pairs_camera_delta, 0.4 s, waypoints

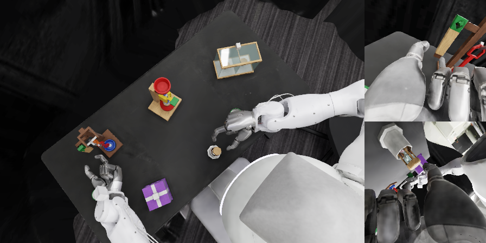R 166 89 883, -42 76 50, 84 54 -11, 52, tips -51 -66 201, -49 -128 200, -22 -77 98, -3 -78 93, 16 -85 82. L -374 169 889, -73 -68 -7, 53 -63 57, 42, tips -51 67 199, -51 117 198, -28 75 100, -8 77 94, 9 86 86. Camera 996, 0 -19 -98

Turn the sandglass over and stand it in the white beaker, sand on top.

R: position x=-2 y=+4 z=+3 rotation rx=-0.1 ry=+0.0 rz=+0.0 grip=+2 thumb thumb_x=+0 thumb_y=-1 thumb_z=+0 index index_x=+0 index_y=+1 index_z=+0 ring ring_x=+0 ring_y=+0 ring_z=+0 | L: rotation rx=+0.1 ry=+0.0 rz=+0.0 grip=+2 thumb thumb_x=+0 thumb_y=+0 thumb_z=+0 index index_x=+0 index_y=-1 index_z=+0 ring ring_x=+0 ring_y=+0 ring_z=+0
